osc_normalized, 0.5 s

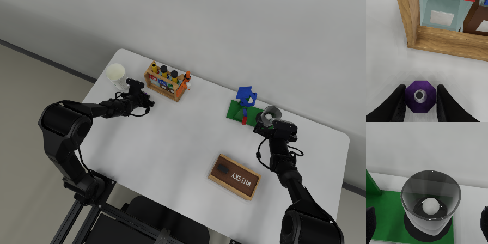R 508 -232 108, 84 16 -52, 18 -98 0, 99. L 425 321 35, 64 6 -77, 10 -100 1, 26. Camera 109 -19 869, 31 14 -94, 42 -91 0

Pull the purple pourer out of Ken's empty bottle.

[0.000, 0.000, 0.000, 0.000, 0.000, 0.000, -1.00, -0.001, -0.004, -0.006, 0.000, 0.000, 0.000, 1.00]
